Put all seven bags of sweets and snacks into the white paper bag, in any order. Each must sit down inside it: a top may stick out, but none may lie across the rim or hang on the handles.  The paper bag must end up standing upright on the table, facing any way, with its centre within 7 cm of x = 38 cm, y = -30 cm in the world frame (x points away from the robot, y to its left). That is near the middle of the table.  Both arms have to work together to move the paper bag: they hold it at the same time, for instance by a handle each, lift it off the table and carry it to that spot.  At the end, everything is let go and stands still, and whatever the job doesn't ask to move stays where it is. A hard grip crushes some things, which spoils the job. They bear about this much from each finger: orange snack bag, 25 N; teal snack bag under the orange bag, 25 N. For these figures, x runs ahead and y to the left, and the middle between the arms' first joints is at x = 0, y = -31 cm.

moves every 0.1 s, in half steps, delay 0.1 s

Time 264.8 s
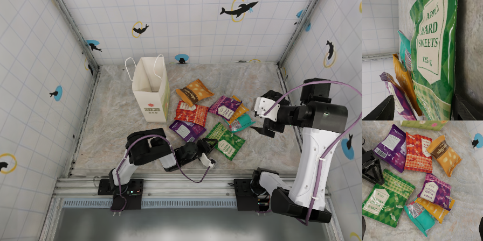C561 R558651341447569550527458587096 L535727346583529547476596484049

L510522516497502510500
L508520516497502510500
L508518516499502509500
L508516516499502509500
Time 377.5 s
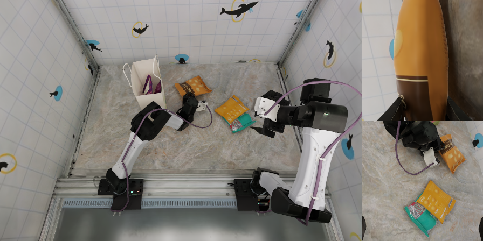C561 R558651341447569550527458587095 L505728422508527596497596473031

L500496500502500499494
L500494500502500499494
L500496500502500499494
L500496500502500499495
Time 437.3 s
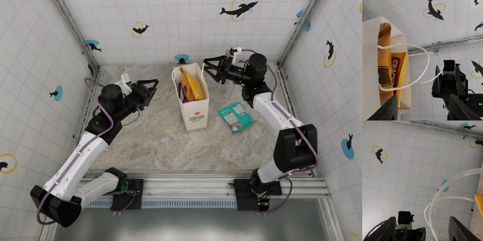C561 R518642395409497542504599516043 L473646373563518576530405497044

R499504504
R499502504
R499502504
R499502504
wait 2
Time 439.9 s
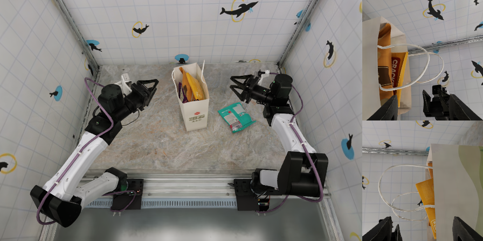C561 R548661386422511562512599497053 L473646373563518576530405497044

R529540464
R525540463499502496500
R527546463501504496500
R538562459497506497500
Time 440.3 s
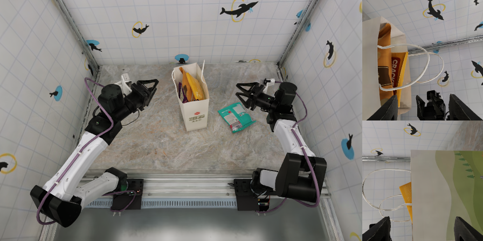C561 R555670383426515566514599493053 L473646373563518576530405497044

R526544467
R523542468501502496500
R524548466501502496500
R533566463499506496500
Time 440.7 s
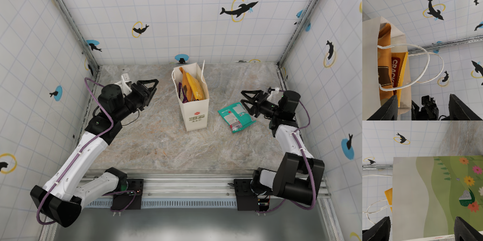C561 R562679381431519570515598488053 L473646373563518576530405497044

R520546467
R519544470501502497500
R521546471503502497500
R533564469501506496500
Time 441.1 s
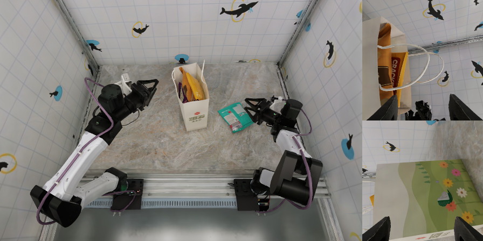C561 R568689377436523573515597483053 L473646373563518576530405497044

R519548476
R518548479505502496500
R522550477504504494500
R530566472502508495500
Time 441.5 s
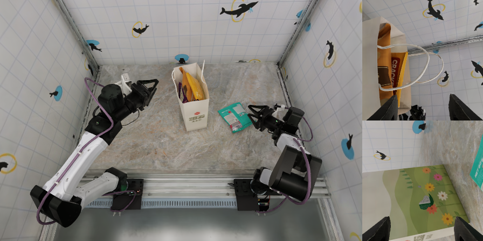C561 R573699375441527576515596477053 L473646373563517576530405497044

R518544479505504496500
R519544481506502494500
R523546481508504493500
R532562476504508494500
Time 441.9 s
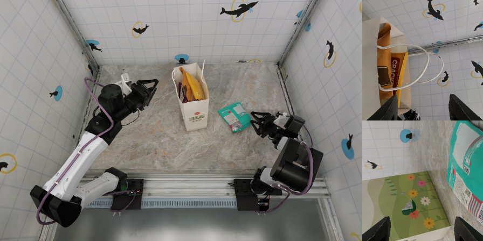C561 R579709372446530579514595473053 L473646373563517576530405497044

R516544479505504496500
R515536482508502493500
R516530486509502490500
R517538483506504494500
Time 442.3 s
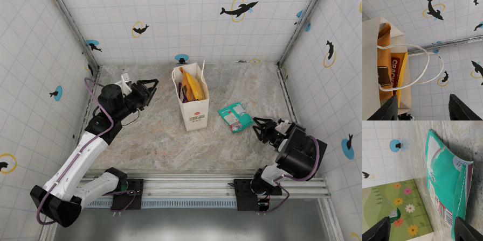C561 R584718370451533581513594469053 L473646373563517576530405497044

R511534483504502494500
R508524487506502494500
R507516489508502493500
R499516492507500495500
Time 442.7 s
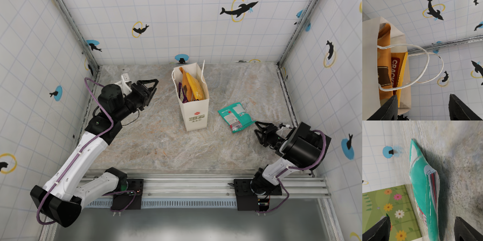C561 R586724368454535582513594467053 L473646373563517576530405497044

R495514498507498495500
R492512501507498495500
R491506499507498495500
R492506496505498496500
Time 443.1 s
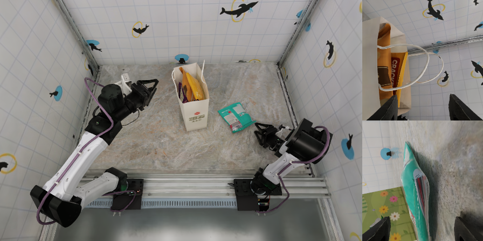C561 R587727368454535582514594468053 L473646373563517576530405497044

R494508496
R494510496
R492510495
R491510493
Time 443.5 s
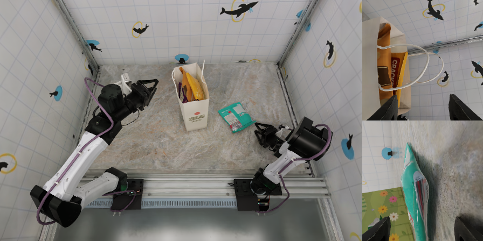C561 R587727369454533583516594471053 L473646373563517576530405497044

R492510490
R492510490
R492510490
R490510491
R492510490
